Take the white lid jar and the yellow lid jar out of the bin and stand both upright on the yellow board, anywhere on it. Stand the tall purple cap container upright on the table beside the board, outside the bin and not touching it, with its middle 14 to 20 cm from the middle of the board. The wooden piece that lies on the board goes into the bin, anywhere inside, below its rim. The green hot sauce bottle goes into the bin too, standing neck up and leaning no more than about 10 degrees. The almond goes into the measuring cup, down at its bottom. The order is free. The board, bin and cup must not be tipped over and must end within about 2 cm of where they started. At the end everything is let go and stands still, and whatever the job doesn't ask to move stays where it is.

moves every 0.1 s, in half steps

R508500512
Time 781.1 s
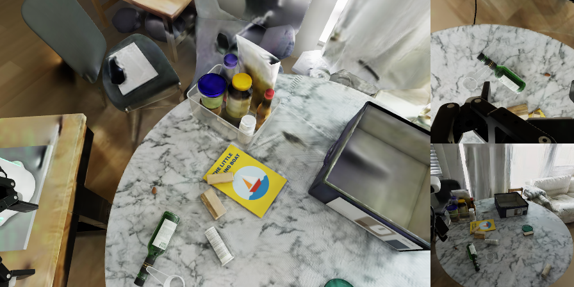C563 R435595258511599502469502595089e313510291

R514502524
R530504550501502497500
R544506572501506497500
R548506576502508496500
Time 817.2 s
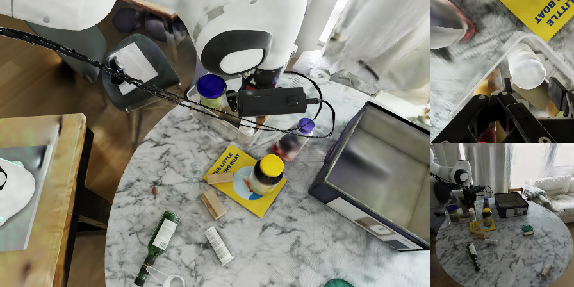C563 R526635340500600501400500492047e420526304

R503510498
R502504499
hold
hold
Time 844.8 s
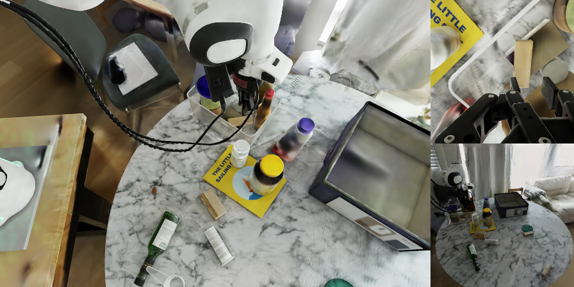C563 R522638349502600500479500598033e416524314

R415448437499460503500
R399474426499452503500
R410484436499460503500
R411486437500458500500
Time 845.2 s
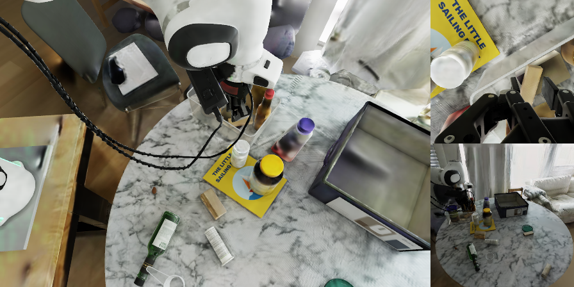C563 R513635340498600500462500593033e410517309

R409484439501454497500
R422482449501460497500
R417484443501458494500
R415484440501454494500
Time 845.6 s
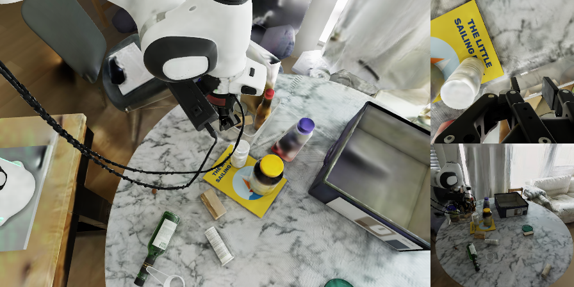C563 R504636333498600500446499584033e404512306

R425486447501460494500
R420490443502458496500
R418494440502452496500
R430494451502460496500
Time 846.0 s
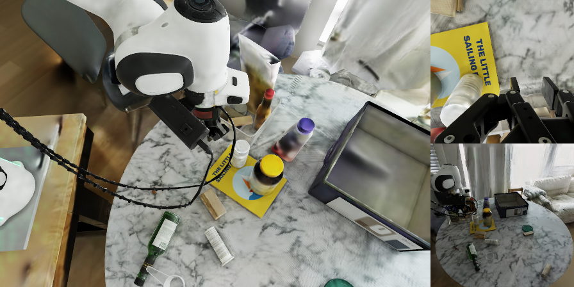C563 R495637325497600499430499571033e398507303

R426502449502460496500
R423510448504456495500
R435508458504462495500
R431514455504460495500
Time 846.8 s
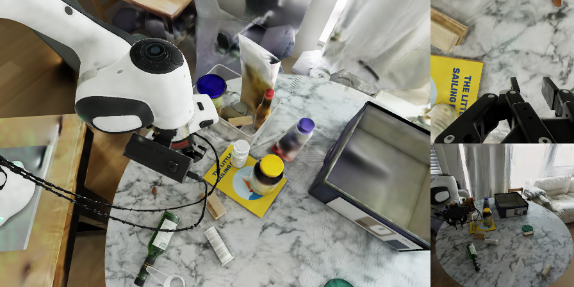C563 R479646312497600498409498541033e392504299

R441518460505464494500
R438522455504460495500
R434524453504456495500
R444516461503462493500
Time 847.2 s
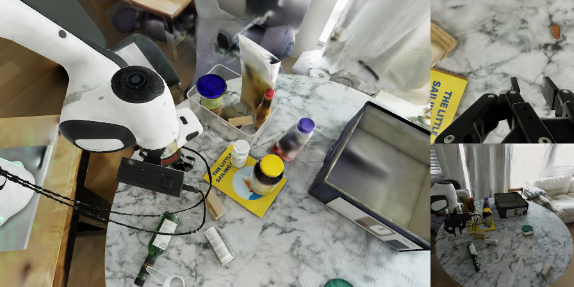C563 R472652306497600499403497523033e392504297

R442520458503462493500
R443518459503462493500
R446516460503464493500
R452518465504470495500
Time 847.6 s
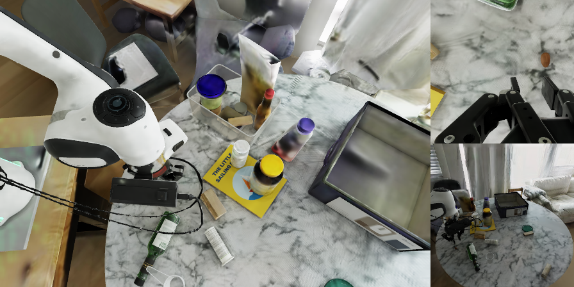C563 R465658300497600499400498506033e392504296

R462516473503476493500
R471516479501480494500
R477516484501484494500
R483514485502486496500
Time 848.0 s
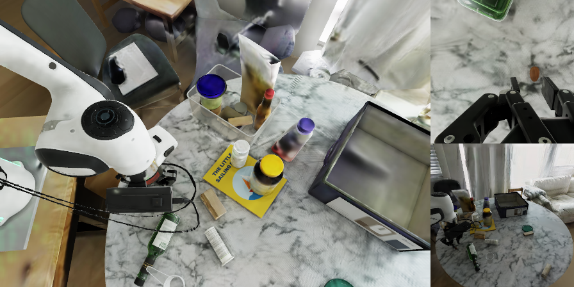C563 R461661298498600499400498497033e393504295

R485510486502488496500
R491510487502490496500
R493512490501492494500
R493514493501494494500
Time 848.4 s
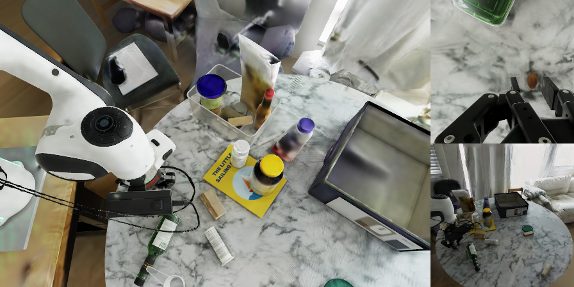C563 R460663297498600499400498494033e394505295

R492516496501494494500
R494510495502494496500
R494504495502494496500
R495498493502496496500
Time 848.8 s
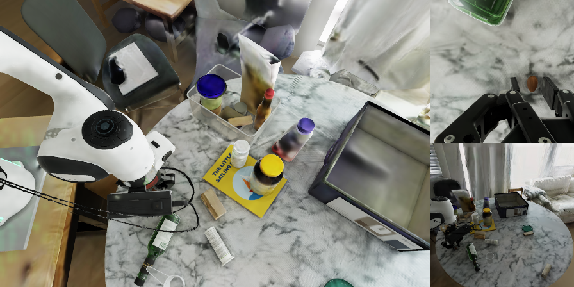C563 R459665297498600500400498494033e396506294

R500500500500500500500
hold
hold
hold
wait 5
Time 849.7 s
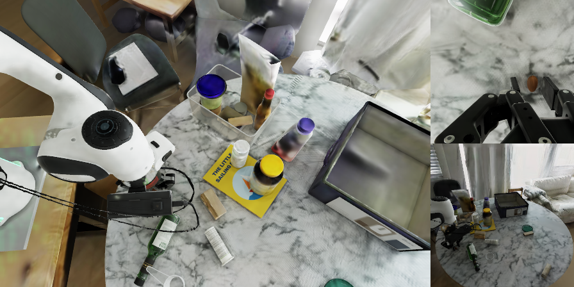C563 R459665297498600500400498494033e396506294

R500500500500500500467
R500500500500500500467
R500500500500500500469
R497494499500500500479
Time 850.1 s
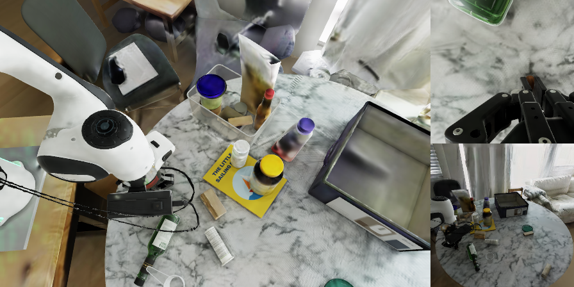C563 R459664297498600500400498494011e396506294

R497494499500500500489
R497494499500500500489
R497486499500500500489
R497478499
R497458499
R497440499
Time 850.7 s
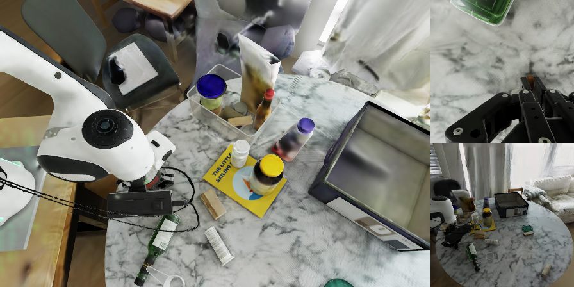C563 R459664297498600500400498494011e395505294

R497436499
R496438501
R493454500
R488468501
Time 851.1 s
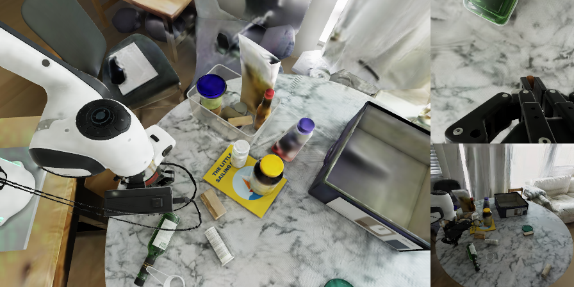C563 R461657296498600499400498494011e390503295

R487480502
R485484503
R485486503
R487486502
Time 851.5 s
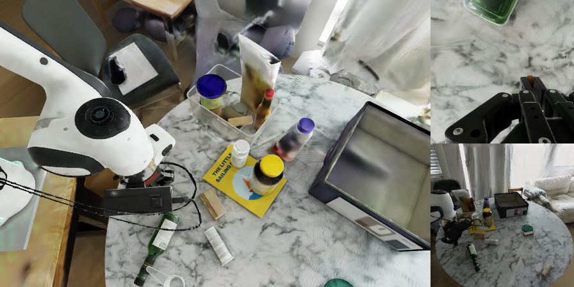C563 R460657297498600499400498494011e389502295

R487486502
R488488501
R493492500
R496496498
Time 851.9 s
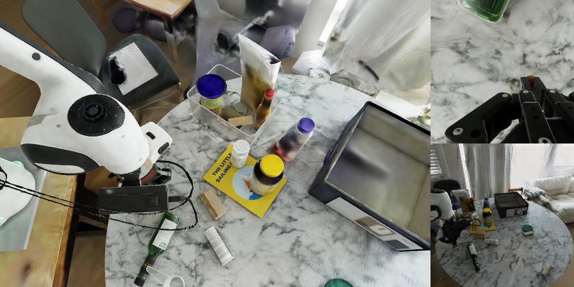C563 R459655297498600500400498495011e386501295

hold
hold
R503504498
R503504498
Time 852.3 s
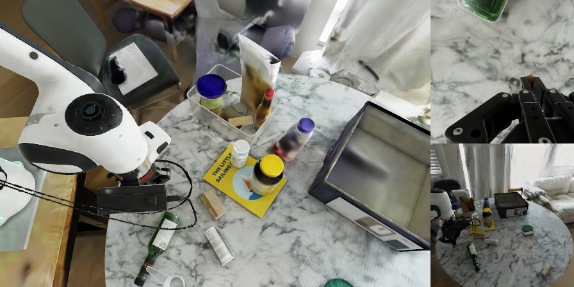C563 R459655297498600500400498494011e386501295

R503504498
R503504498
R503504498
R503504498
R503504501
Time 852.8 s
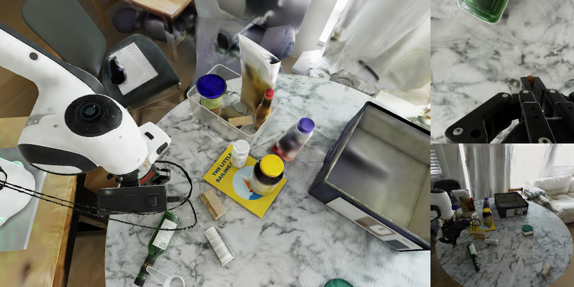C563 R459655297498600500400498494011e386501295

R503504501
R504504502
R503502501
R503502501
R506502501
R506500501
R506500501
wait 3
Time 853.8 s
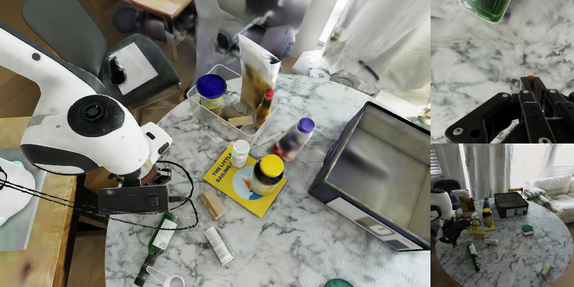C563 R459655297498600500400498494011e386501295

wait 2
R502494489
R507490478500504500490
R514478454500508500490
R521468432500512500490
R520464430500510500490
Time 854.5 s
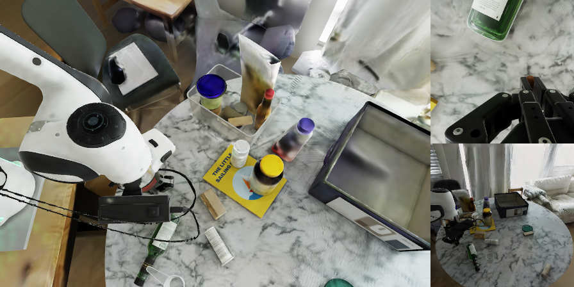C563 R462653291498600500400498498011e386501294

R520460423500512500490
R519456422500512500490
R521452418500512500490
R513462440500508500490
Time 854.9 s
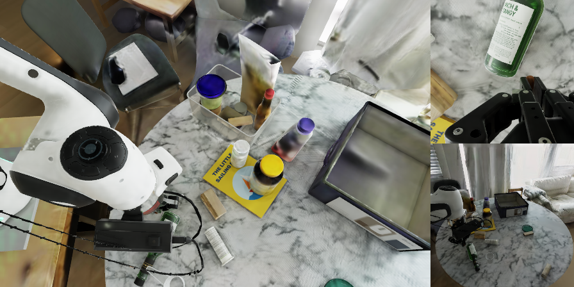C563 R466649279499600500400499505011e386501291

R514466439500510500490
R515470434500510500490
R521470420500512500490
R516478438500508500490
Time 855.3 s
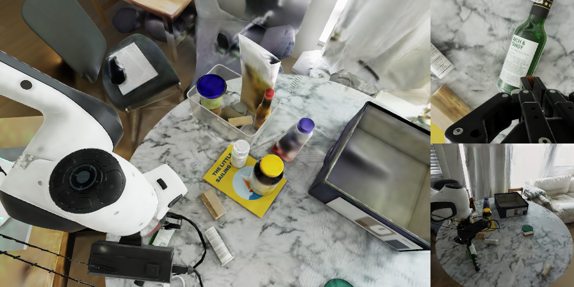C563 R469645269500600499401500511011e385501289

R518488434501510502490
R520498430501510502490
R527504419501512502490
R521506435501510502490
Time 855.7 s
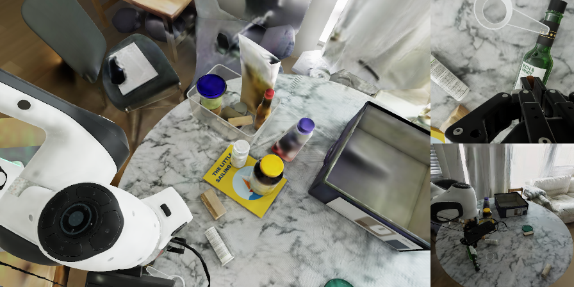C563 R472644258500600499401500516011e387502287

R524514433501510502490
R524518435501510502490
R524520433501510502490
R519518443501508502490
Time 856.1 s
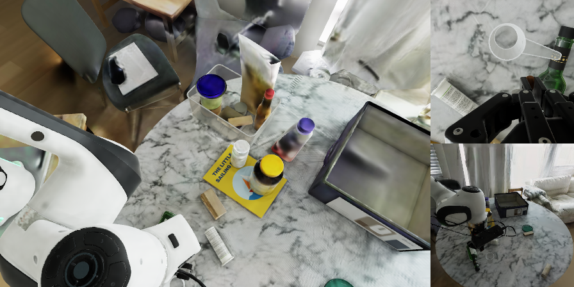C563 R476646249501600500402501522011e392505284

R518518451501506502490
R514518461
R513516467501504502490
R511514470
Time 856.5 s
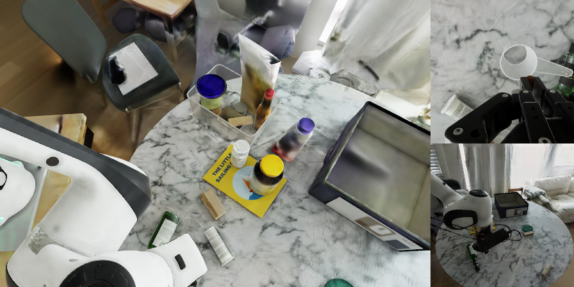C563 R478648243501600500403501525011e396507281

R508510473
R507508478501502502490
R505510482
R501512484
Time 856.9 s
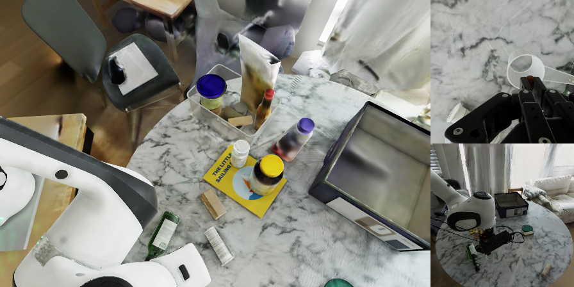C563 R479650240501600500403501526011e398508280

R501514487
R501514487
R500508490
R502504492
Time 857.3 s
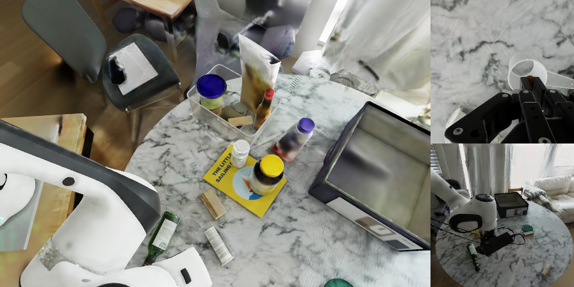C563 R479652239500600501404500526011e400509279

R500502493
R501500494
R501500494
R499500496
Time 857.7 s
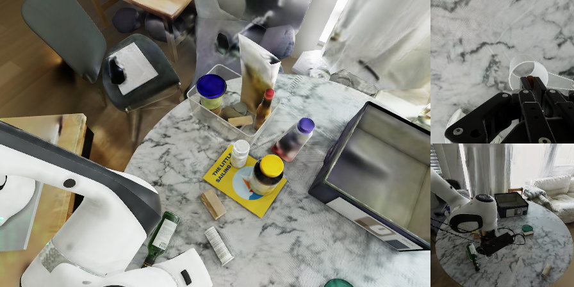C563 R479652239500600501403500526011e400510279

hold
hold
hold
hold
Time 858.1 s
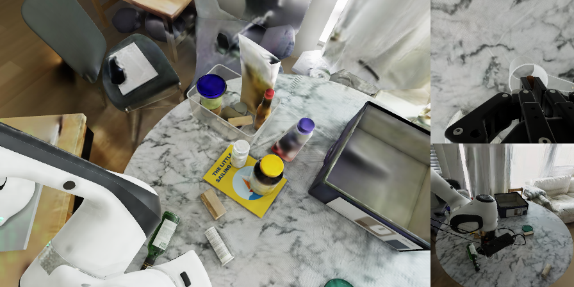C563 R479652238500600501403500526011e400510279

hold
hold
hold
hold
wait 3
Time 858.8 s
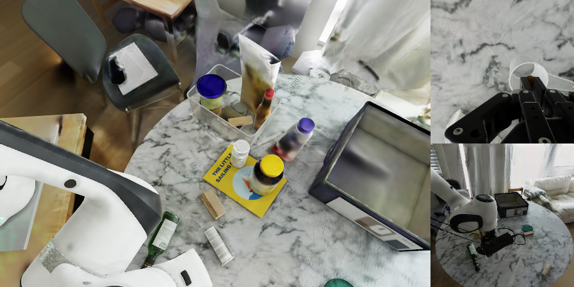C563 R479652239500600500403500526011e400510279

R500500500500502500514
R500500500500502500508
R500500500500502500508
hold
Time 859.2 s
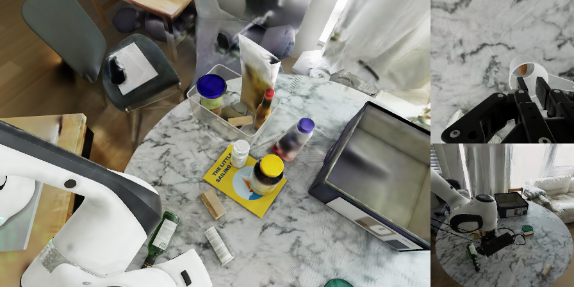C563 R479652239500600501403500526019e400510279

R500490500
R497482499
R481470501502506499505
R461462503504508499505
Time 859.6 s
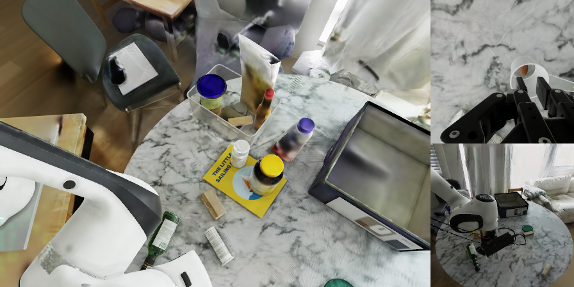C563 R479651238500600501404500527022e399509279

R432466508508512497513
R413474511511514498509
R407482513511512498507
R423484512508508497500
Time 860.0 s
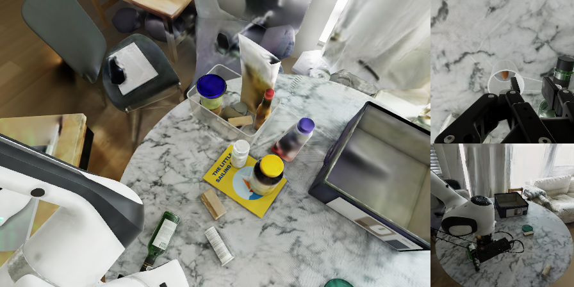C563 R471649238501600505406499534033e395507280

R435488511505506497509
R446490510504504495509
R451492510504502495507
R456492506503502493500
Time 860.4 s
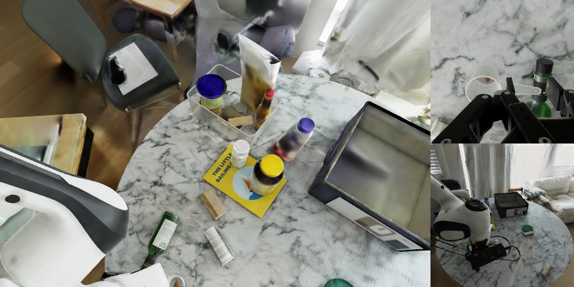C563 R464650239501600509407497538043e391505280

R462492504501502494500
R468490503500502493500
R470490502498500494500
R470490502498500494500
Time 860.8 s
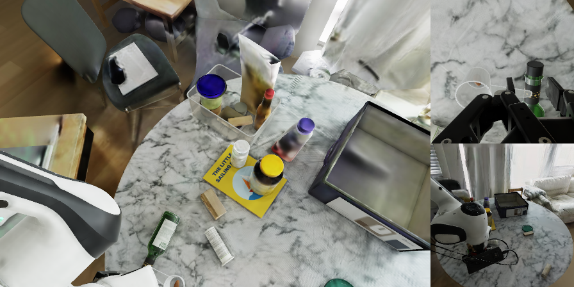C563 R461650240501599510408497539042e390504280

R470492502498500494500
R474490501
R478490500
R483488500
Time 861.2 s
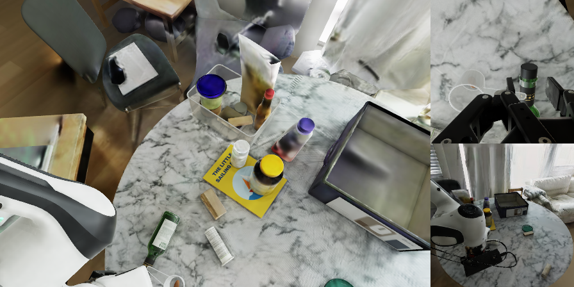C563 R459651240502599511408497540042e389504280

R486488500
R487488499
R487488499
R488488501
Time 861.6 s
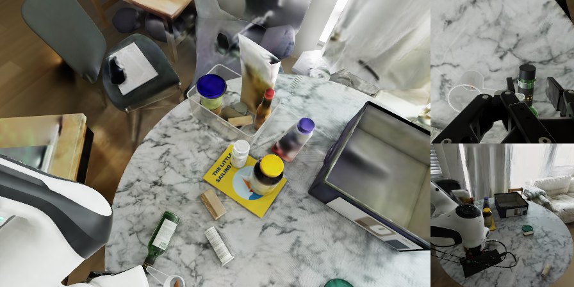C563 R458650239503599510408499540042e388503280

R491490501
R497494502
R501498504
R504502502
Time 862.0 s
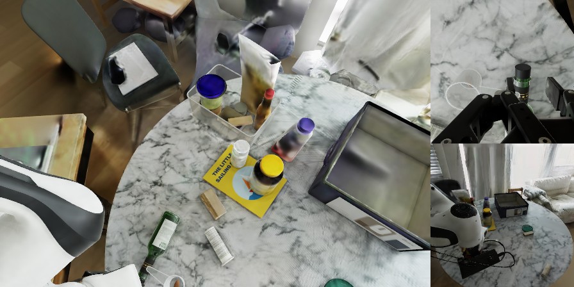C563 R457649240504599509408500539042e385502281

R504504502
R504504499
R503504498
R502504496
R502504496
R503504498
R503504498
R503504498
R504514499
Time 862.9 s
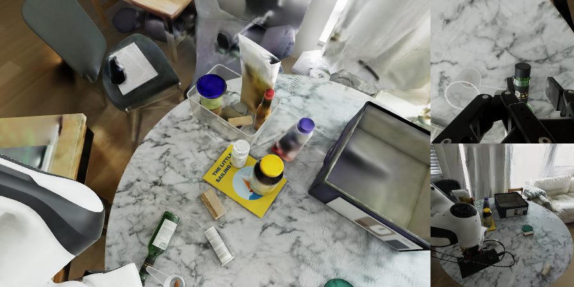C563 R457649240504599509408500539042e386502281

R504524499
R506540501
R507552503
R508560502
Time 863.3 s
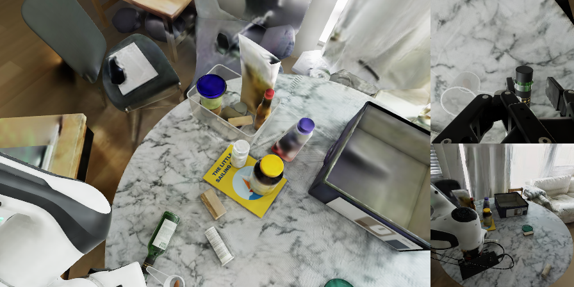C563 R457654241504599509408500540042e389504280

R508562502
R509554499501500502500
R511546498
R511528495
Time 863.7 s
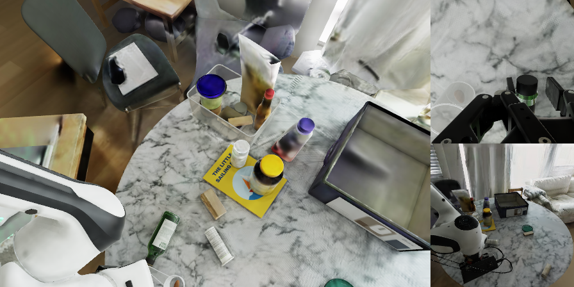C563 R457662242503599509409499541042e395507278

R511514495
R510506493501498497460
R508500494501498497460
R505500497501498497461
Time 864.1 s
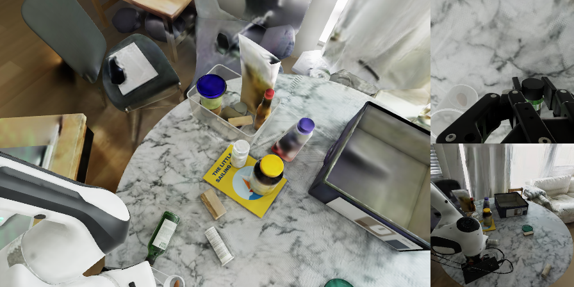C563 R458663241504599510409500540028e397508277

R503502498500498500471
R503502501500498500474
R501502502500500500474
R488500503500500500474
R477496506
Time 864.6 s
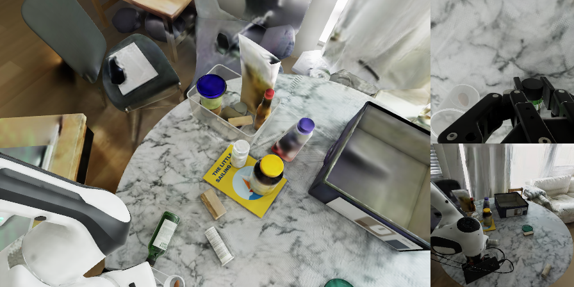C563 R458663241504599510408500540026e397508276

R450490512
R423484519
R414462523
R418440525
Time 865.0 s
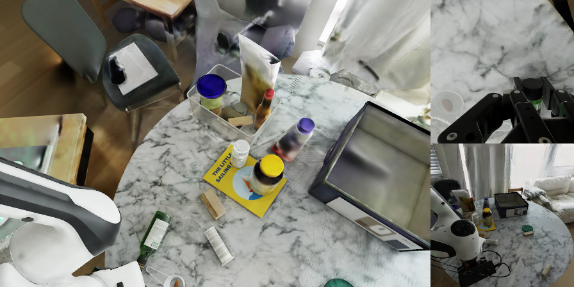C563 R452663242504599510408499540026e393507277

R435410523
R448388519
R456396518
R460410520
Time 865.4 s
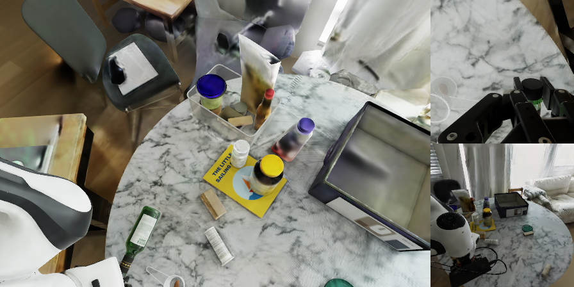C563 R448652242506599509408502538026e383501282

R463440520
R466464518501504504490
R470478516502504506490
R472486512502504506490
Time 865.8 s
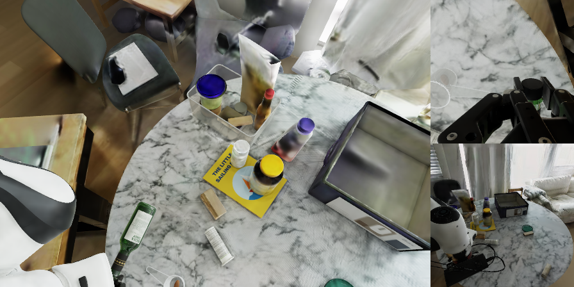C563 R447648243506599509408502538026e377499284

R475486513502504506490
R476486511502504506490
R481484508
R487486506
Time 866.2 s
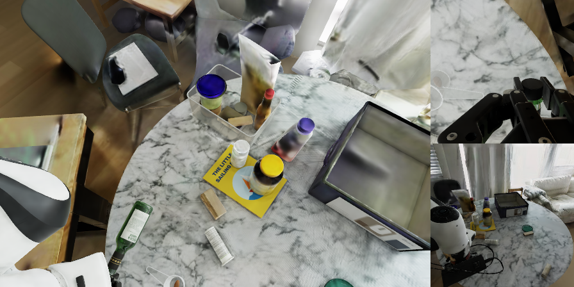C563 R444647244504599510408500539026e375499285

R495490506
R499496506
R502500503
R504504502
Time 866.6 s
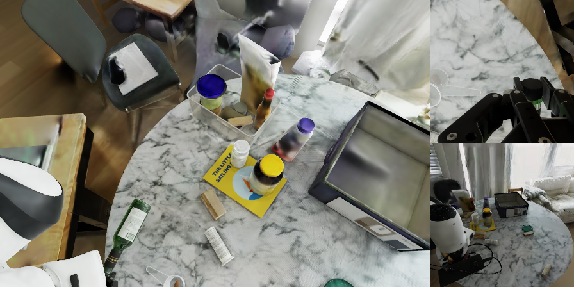C563 R443645245504599510408500540026e373498286

R504504499
R503504498
R502504496
R502504496
R502504496
R503504498
R503504498
R512498506496496498490
R521490517492494496490
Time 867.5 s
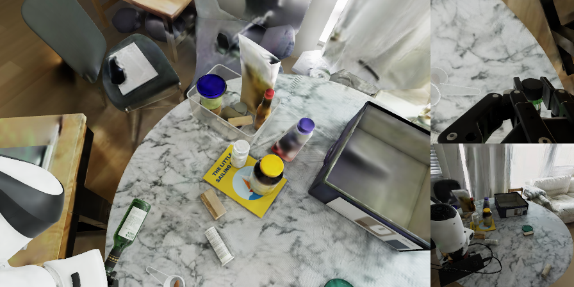C563 R443646245504599510408499539026e373498286

R538478534484486491490
R552464551475482485490
R546464549478484486490
R542456558479484483490
